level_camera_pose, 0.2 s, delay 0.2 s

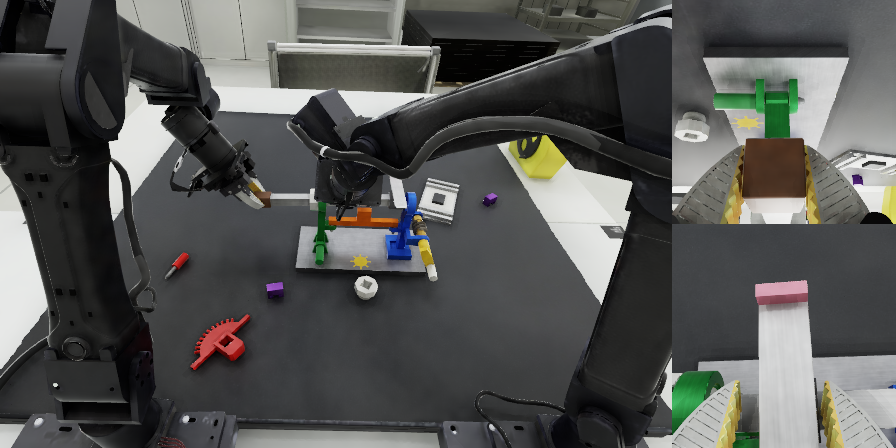R 29 367 516, -2 70 72, 100 6 -3, 32. L -126 394 521, 58 81 -1, 1 1 100, 22. Camera 522, 2 65 76, 100 -4 0
R507592379498570572600506497032 L469598380558581499501501600022

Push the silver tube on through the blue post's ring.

R507591379497570571600506498033 L473598379556583498501501600000
